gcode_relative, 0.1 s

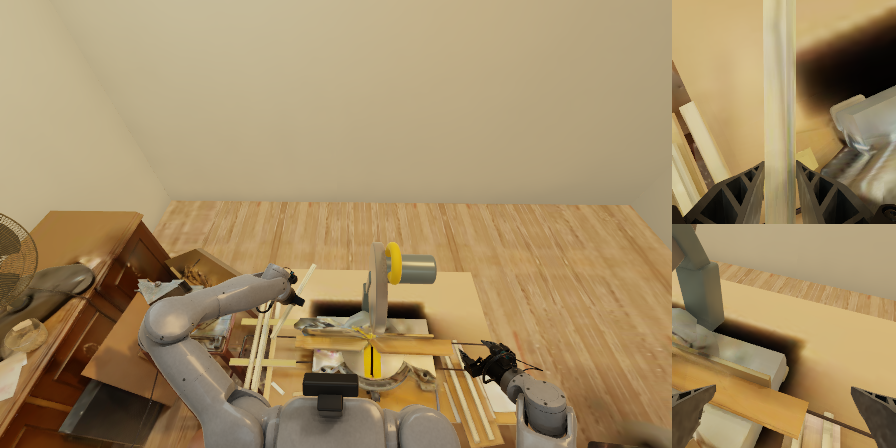R 249 -419 299, 76 25 -60, 33 -94 2, 78. L 434 180 192, 22 -8 -97, -40 -91 -2, 17. Camera -80 -26 1239, 66 4 -75, 3 -100 -2

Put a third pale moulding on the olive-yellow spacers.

T2 G91 G1 X-1.1 Y1.1 Z2.1 A-0.1 B-0.1 C0.4 S0.0
